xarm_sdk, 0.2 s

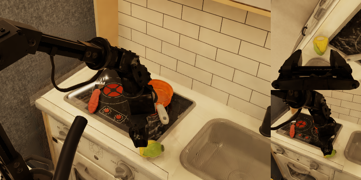R 232 -43 81, 8 -17 -98, 81 58 -3, 51. Camera -141 -328 564, 60 48 -63, 63 -78 0
arm.set_servo_cartesian([231.6, -43.3, 80.9, -178.2, 10.6, 125.8])
arm.set_gripper_position(837)

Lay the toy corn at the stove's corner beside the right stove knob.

arm.set_servo_cartesian([236.8, -39.3, 87.0, -179.6, 11.3, 126.5])
arm.set_gripper_position(850)
